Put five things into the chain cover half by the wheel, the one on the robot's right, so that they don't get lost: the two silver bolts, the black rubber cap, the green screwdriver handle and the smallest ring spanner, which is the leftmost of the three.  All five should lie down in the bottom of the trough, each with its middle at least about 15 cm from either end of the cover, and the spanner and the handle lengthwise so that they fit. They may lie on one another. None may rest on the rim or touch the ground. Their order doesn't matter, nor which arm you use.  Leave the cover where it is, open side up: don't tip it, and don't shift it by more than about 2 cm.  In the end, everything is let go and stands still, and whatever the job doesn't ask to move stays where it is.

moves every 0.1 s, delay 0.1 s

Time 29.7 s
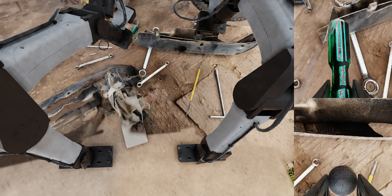C571 R558600360494592540600509496033 L481603354532576556587501450025

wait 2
R507505512
R515511524
R514512523
R516521524
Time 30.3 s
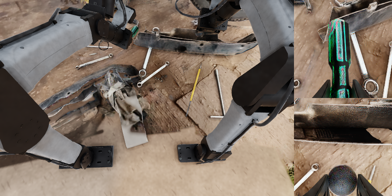C571 R560599364494591542599509494033 L481603354532576556587501450025

R514522526498497499490
R516521534500496499490
R512518523499496499490
R512525518498496499490
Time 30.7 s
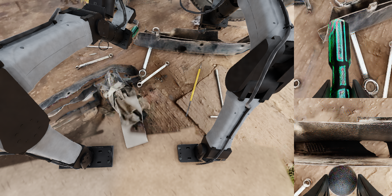C571 R566604374495590543599509492033 L481603354532576556587501450025

R510529517497495499490
R510529521499495499490
R507539518496496500490
R503543511494496500490
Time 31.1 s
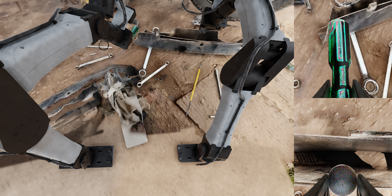C571 R570611380495591542599509493033 L481603354532576556587500450025

R499536507495496500490
R497532504495496499490
R497526504496496499490
R498525504497496499490
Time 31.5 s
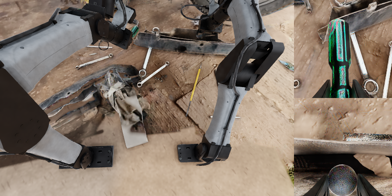C571 R572620382494592538599510492033 L481603354532576556587500450025

R497522502497496499490
R497521501496497499490
R497521501496497499490
R497522501496497500490
